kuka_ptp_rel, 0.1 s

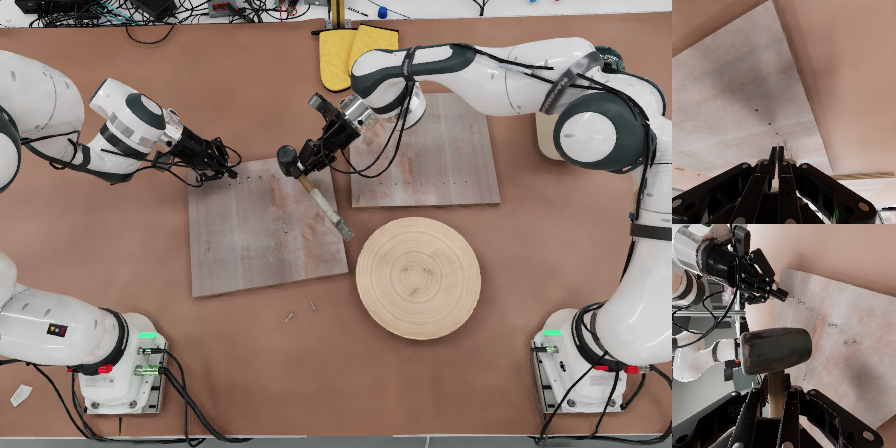R joints 16 51 34 -90 51 127 -32, 377 109 128, -53 72 -44, 26 -36 -90, 25. L joints -12 16 -4 -138 -61 137 -39, 418 294 59, -14 -59 -79, 97 -24 0, 6. Camera -97 -4 1034, 36 3 -93, -1 -100 -3

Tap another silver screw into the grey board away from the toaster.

R: GRIP(0.4)
L: GRIP(0.0)
